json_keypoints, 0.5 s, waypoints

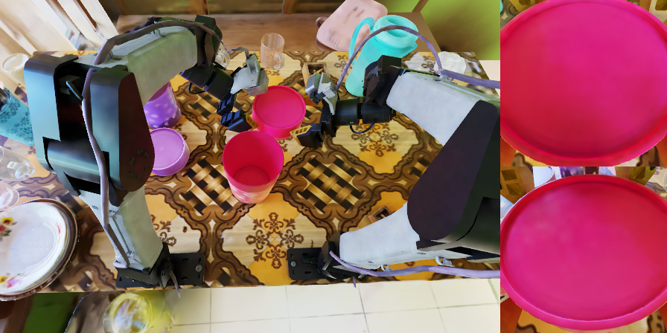R 336 -141 135, 27 81 -52, 95 -32 -1, 94. L 363 -35 135, -14 -77 -62, -98 19 -1, 94. Camera 30 3 574, 37 -4 -93, -4 -100 2
{"right": {"points": [303.6, -238.1, 196.6, 282.0, -122.1, 135.3, 390.3, -159.2, 133.9]}, "left": {"points": [379.9, 57.6, 209.3, 306.8, -24.4, 134.5, 419.1, -46.0, 135.9]}}

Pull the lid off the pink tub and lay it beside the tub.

{"right": {"points": [296.1, -228.0, 111.1, 275.3, -110.3, 52.8, 384.1, -145.5, 55.2]}, "left": {"points": [366.9, 51.5, 124.8, 293.2, -31.5, 51.6, 404.8, -56.3, 56.8]}}
